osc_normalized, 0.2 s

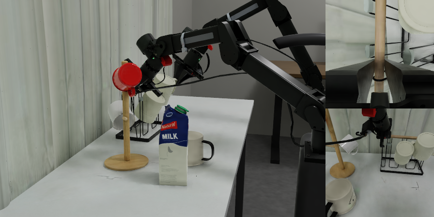R 527 -224 176, 53 13 -84, 78 -46 42, 15. L 623 -4 177, 66 -26 -71, -73 2 -68, 15. Camera 75 1302 465, 31 -92 -24, -95 -32 0

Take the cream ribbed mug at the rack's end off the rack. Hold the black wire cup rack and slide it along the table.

[-0.053, 0.016, 0.109, 0.000, 0.007, 0.000, 1.00, 0.003, 0.006, 0.000, -0.004, 0.001, 0.014, 1.00]
